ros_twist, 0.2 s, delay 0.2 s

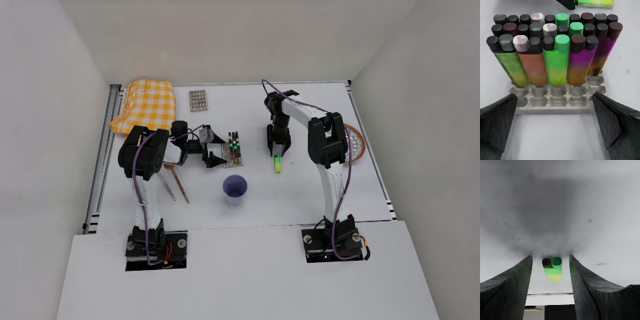R 353 -147 12, -18 2 -98, -8 -100 0, 40. L 360 74 27, 9 -98 -16, -100 -9 0, 90. Camera -153 38 917, 47 -3 -88, -4 -100 2

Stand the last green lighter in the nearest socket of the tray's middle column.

right_twist: {linear: {x: 0.000, y: 0.000, z: 0.000}, angular: {x: 0.00, y: 0.00, z: 0.00}}
right_gripper: {position: 0.008}
left_twist: {linear: {x: 0.000, y: -0.003, z: 0.003}, angular: {x: 0.00, y: 0.00, z: 0.00}}
left_gripper: {position: 0.090}
